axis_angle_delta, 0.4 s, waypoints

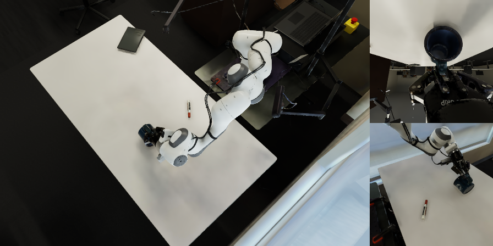R 699 -95 123, -8 -86 -50, 100 -8 -1, 26. Camera 1013 548 1587, -30 -33 -89, -74 67 0

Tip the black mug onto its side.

position: 0.1 -0.1 0.1; rotation: -0.77 -0.43 0.46 0.2; gripper: 4.0
